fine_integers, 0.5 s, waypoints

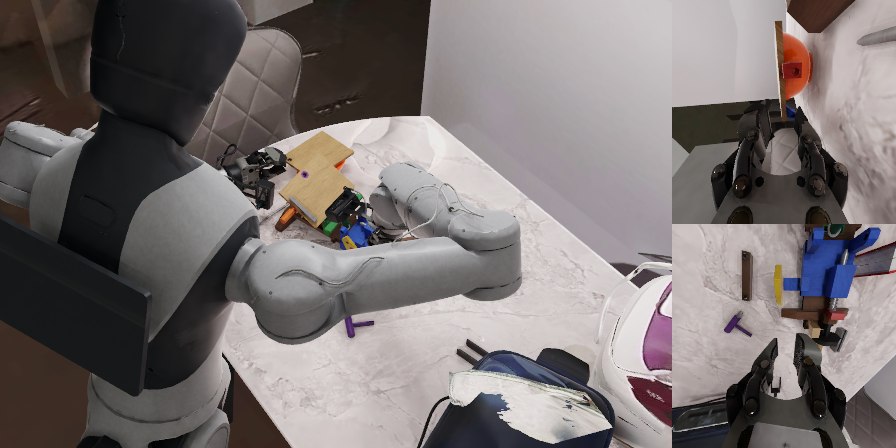R 418 -176 127, 17 24 -96, 98 -13 14, 23. L 611 192 57, 86 -50 -10, -8 6 -100, 28. Camera -613 -669 1398, 60 35 -72, 50 -87 0
41825,-17575,12665,-22686,-20326,-4393,2284,61111,19203,5727,-9564,16773,-15089,2806

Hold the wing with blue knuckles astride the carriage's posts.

41822,-17562,12660,-22681,-20332,-4374,2396,62674,18431,5499,-9575,16756,-15067,2694
